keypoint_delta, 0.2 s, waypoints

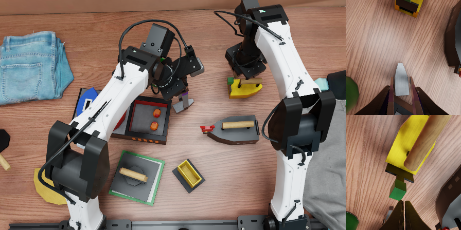R 191 772 412, -6 100 -4, 51 0 -86, 4. L 28 752 362, 50 85 15, 39 -7 -92, 26. Camera 893, 0 94 34, 100 0 0

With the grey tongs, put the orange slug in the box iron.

R490506504504500503512500497 L498508502499500504501500496
